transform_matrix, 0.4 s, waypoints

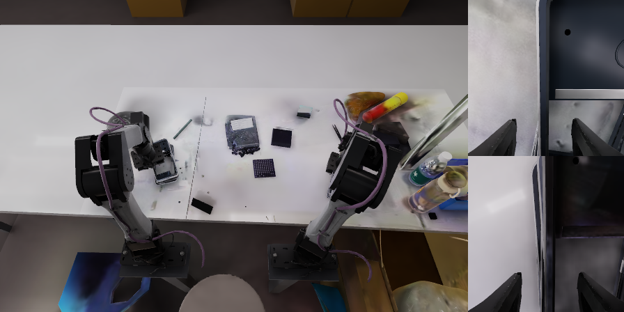R 289 -385 39, 14 -6 -99, -38 -92 0, 41. L 317 293 40, 15 7 -99, 40 -92 0, 41. Camera -172 -29 879, 53 2 -84, 2 -100 -1
right matrix: 0.913 -0.383 0.137 0.289 -0.379 -0.924 -0.057 -0.385 0.148 0.000 -0.989 0.039; gripper: 0.041
left matrix: 0.905 0.399 0.148 0.317 0.393 -0.917 0.067 0.293 0.163 -0.003 -0.987 0.040; gripper: 0.041

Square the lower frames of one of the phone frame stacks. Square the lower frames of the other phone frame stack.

right matrix: 0.912 -0.382 0.147 0.289 -0.378 -0.924 -0.057 -0.385 0.158 -0.004 -0.988 0.015; gripper: 0.036
left matrix: 0.905 0.395 0.156 0.319 0.389 -0.919 0.066 0.293 0.169 0.001 -0.986 0.014; gripper: 0.036
